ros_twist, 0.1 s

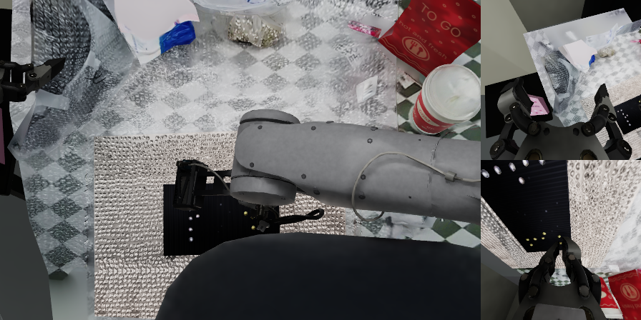R 323 21 40, -2 1 -100, 100 0 -2, 4. L 458 355 235, 80 -20 -57, -26 -97 -2, 121. Camera 169 37 1024, 20 2 -98, 10 -100 0

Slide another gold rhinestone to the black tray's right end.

right_twist: {linear: {x: 0.000, y: 0.000, z: 0.000}, angular: {x: 0.00, y: 0.00, z: 0.00}}
right_gripper: {position: 0.019}
left_twist: {linear: {x: 0.000, y: 0.000, z: 0.000}, angular: {x: 0.00, y: 0.00, z: 0.00}}
left_gripper: {position: 0.121}
